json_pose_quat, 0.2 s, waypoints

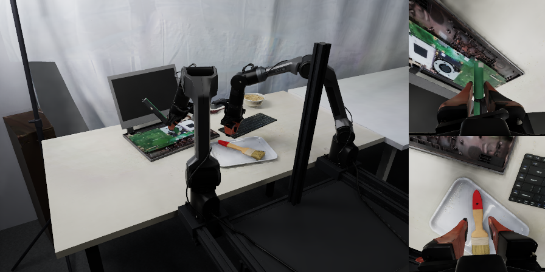R 298 11 80, 6 9 -99, 45 -89 -5, 41. L 411 221 109, 38 16 -91, -68 71 -16, 18. Camera -639 630 665, 78 -41 -48, -47 -88 0
{"right": {"position": [0.298, 0.011, 0.080], "rotation": [0.036, -0.972, -0.231, -0.037], "gripper": 0.041}, "left": {"position": [0.411, 0.221, 0.109], "rotation": [0.210, -0.379, 0.901, 0.001], "gripper": 0.018}}

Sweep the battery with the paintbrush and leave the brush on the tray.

{"right": {"position": [0.271, 0.003, 0.048], "rotation": [-0.005, -0.968, -0.249, 0.036]}, "left": {"position": [0.353, 0.241, 0.109], "rotation": [0.256, -0.154, 0.945, 0.131], "gripper": 0.000}}
